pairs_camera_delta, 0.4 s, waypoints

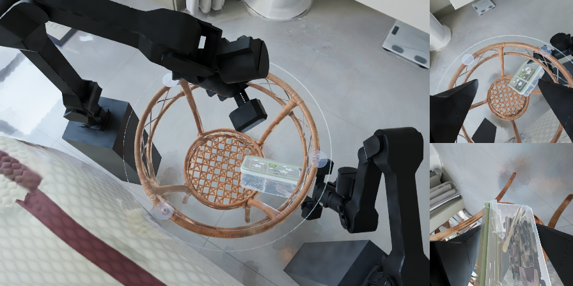R 270 118 927, -47 -29 84, -13 96 26, 66. L 69 -107 622, 51 7 86, 38 87 -30, 86. Camera 721, 0 -33 -94

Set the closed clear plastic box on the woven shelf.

R: position x=-6 y=+6 z=+1 rotation rx=-0.9 ry=-0.4 rz=-0.9 grip=-15 | L: position x=+0 y=+0 z=+0 rotation rx=+0.0 ry=-0.4 rz=+0.2 grip=-1
